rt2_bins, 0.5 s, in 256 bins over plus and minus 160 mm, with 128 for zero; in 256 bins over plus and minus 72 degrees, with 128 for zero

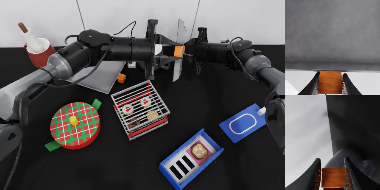R 564 -179 90, 66 50 -56, -67 6 -74, 26. L 423 -121 223, 20 -95 -23, 68 -4 74, 26. Camera 16 -37 628, 56 0 -83, 1 -100 0

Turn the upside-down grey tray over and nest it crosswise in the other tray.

0 123 124 132 128 128 128 77 128 128 127 128 128 128 255
